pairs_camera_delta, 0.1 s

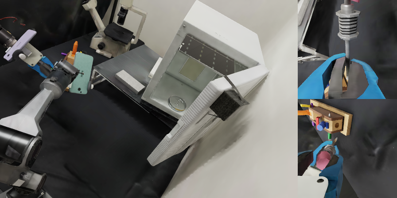R -400 -105 863, -46 -2 89, -13 99 -5, 43. L -451 -110 955, 57 60 56, -57 78 -26, 5. Camera 867, 37 -66 -66

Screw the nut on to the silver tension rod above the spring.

R: position x=+4 y=+1 z=-7 rotation rx=+0.5 ry=+0.5 rz=+0.0 grip=+1 | L: position x=+0 y=+0 z=+0 rotation rx=+0.0 ry=+0.0 rz=+0.0 grip=-5
